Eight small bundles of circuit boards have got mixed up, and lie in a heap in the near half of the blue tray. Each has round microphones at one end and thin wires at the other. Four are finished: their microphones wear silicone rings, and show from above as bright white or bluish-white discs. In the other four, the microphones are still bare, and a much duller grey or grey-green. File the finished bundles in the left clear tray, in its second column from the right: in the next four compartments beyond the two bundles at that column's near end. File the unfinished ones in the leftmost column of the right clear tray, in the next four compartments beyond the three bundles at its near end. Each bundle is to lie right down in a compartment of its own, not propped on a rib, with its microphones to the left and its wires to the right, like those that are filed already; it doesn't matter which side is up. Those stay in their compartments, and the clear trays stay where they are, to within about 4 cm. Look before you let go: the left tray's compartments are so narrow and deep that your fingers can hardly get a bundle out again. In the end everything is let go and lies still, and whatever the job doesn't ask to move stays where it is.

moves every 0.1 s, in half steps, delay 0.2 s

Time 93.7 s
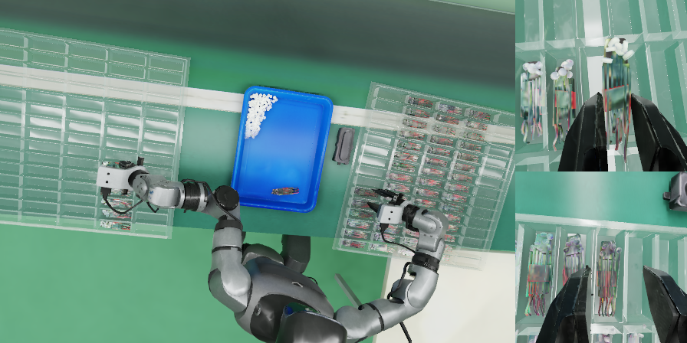C602 R609735189445581521515485598038e617683141 L437737213440579515521498598019e504702197

L486478508497502510490
L484476508498504511490
L484476508499504513490
L484474508500504511490
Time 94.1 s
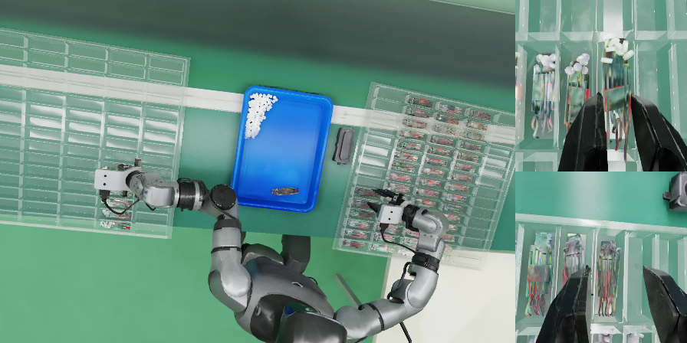C602 R609735189445581521515485598038e617683141 L436739211442581509516500599019e503700198

L488478507499504509490
L493488505500504506490
L497494503
hold
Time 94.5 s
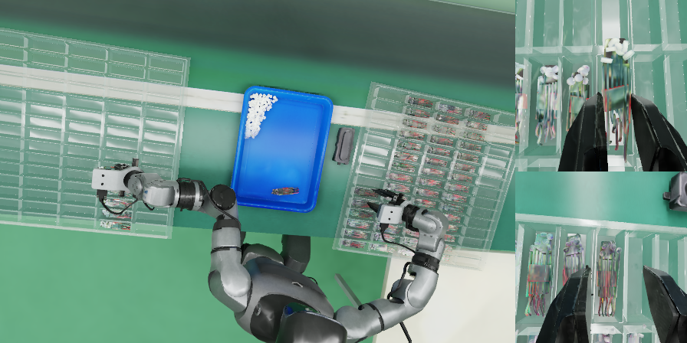C602 R609735189445581521515485598038e617683141 L435736211439579509517502599019e502700198

hold
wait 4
L500506500499498498490
L503512501
L503518501
